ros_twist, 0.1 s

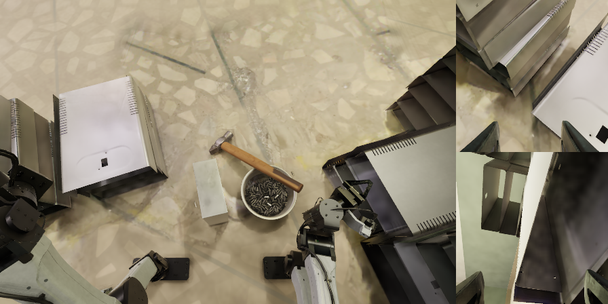R 216 -405 235, 46 -89 -4, -23 -8 -97, 74. L 191 436 427, 40 67 -62, 86 -51 0, 45. Camera 67 -17 881, 40 1 -92, -1 -100 -1

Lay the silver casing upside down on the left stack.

right_twist: {linear: {x: -0.008, y: -0.021, z: -0.012}, angular: {x: 0.11, y: -0.25, z: -0.24}}
right_gripper: {position: 0.073}
left_twist: {linear: {x: 0.000, y: 0.000, z: 0.000}, angular: {x: 0.00, y: 0.00, z: 0.00}}
left_gripper: {position: 0.045}
